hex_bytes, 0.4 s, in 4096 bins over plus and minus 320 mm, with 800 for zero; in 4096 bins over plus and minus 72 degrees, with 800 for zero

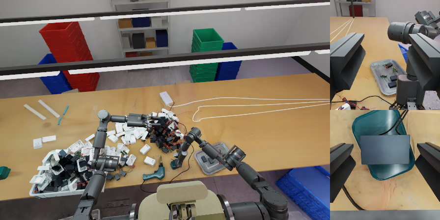R 64 1192 558, -21 98 0, -1 0 100, 60. L -63 800 651, 99 14 0, 0 -3 -100, 43. Camera 1245, -2 73 69, 100 3 0

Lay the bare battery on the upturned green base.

8138047627FD8037FF3278008008008008008006FE
